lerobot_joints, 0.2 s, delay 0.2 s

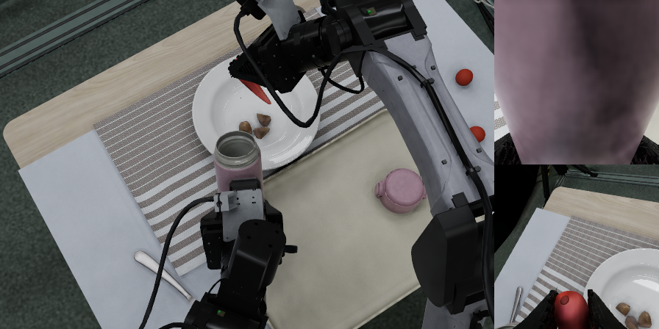R joints -13 112 108 -57 -43 -20, 475 -216 230, 49 59 -64, 44 -80 -40, 22. L joints -53 108 61 10 -18 -17, 344 -137 83, 70 -42 -58, -47 -88 6, 65. Camera 116 -6 956, 30 -19 -93, -52 -85 0
{"right_j1.pos": -13.1, "right_j2.pos": 111.6, "right_j3.pos": 107.5, "right_j4.pos": -57.1, "right_j5.pos": -43.3, "right_j6.pos": -20.1, "right_grip.pos": 23, "left_j1.pos": -53.0, "left_j2.pos": 108.2, "left_j3.pos": 60.9, "left_j4.pos": 10.2, "left_j5.pos": -18.5, "left_j6.pos": -17.5, "left_grip.pos": 69}

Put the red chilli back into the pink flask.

{"right_j1.pos": -9.9, "right_j2.pos": 107.2, "right_j3.pos": 95.4, "right_j4.pos": -36.4, "right_j5.pos": -56.0, "right_j6.pos": -10.9, "right_grip.pos": 20, "left_j1.pos": -50.3, "left_j2.pos": 106.7, "left_j3.pos": 63.3, "left_j4.pos": 3.1, "left_j5.pos": -6.3, "left_j6.pos": -22.5, "left_grip.pos": 64}
